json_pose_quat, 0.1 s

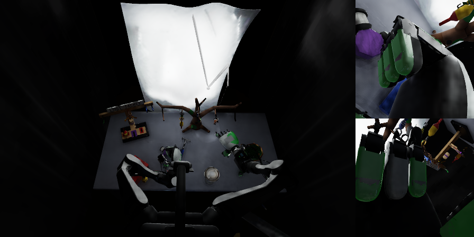R 416 -239 172, 17 62 -77, -81 -35 -46, 95, tips 33 134 68, 38 10 78, 23 75 5, 37 73 -8, 46 76 -27. L 401 111 29, 44 53 -72, 86 -49 17, 75, tips 16 -122 84, 19 -22 87, 17 -74 18, 35 -74 8, 51 -73 -3. Camera -157 2 1291, 56 2 -83, 4 -100 0
{"right": {"position": [0.416, -0.239, 0.172], "rotation": [0.329, -0.819, 0.463, 0.083], "gripper": 0.095, "thumb": [0.033, 0.134, 0.068], "index": [0.038, 0.010, 0.078], "middle": [0.023, 0.075, 0.005], "ring": [0.037, 0.073, -0.008], "little": [0.046, 0.076, -0.027]}, "left": {"position": [0.401, 0.111, 0.029], "rotation": [0.116, -0.786, -0.493, -0.356], "gripper": 0.075, "thumb": [0.016, -0.122, 0.084], "index": [0.019, -0.022, 0.087], "middle": [0.017, -0.074, 0.018], "ring": [0.035, -0.074, 0.008], "little": [0.051, -0.073, -0.003]}}

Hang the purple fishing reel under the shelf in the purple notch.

{"right": {"position": [0.415, -0.237, 0.171]}, "left": {"position": [0.401, 0.114, 0.029], "rotation": [0.117, -0.785, -0.493, -0.356], "gripper": 0.031}}
